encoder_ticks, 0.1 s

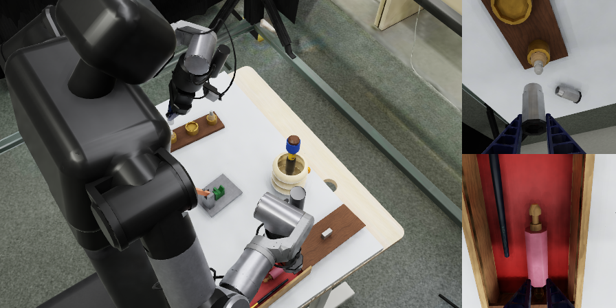R joints -9 -31 18 -101 -27 85 109, 283 -263 61, 0 0 -100, -6 100 0, 15. L joints -45 48 -53 -87 64 97 71, 272 274 131, -29 16 -94, -43 -90 -2, 23. Camera -134 -641 1369, 32 47 -83, 83 -56 0
1950,1696,2251,899,1741,3011,3294,15,1540,2597,1449,1056,2771,3154,2855,23

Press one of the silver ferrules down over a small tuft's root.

1950,1696,2251,899,1741,3011,3294,14,1526,2583,1401,1091,2779,3122,2886,0
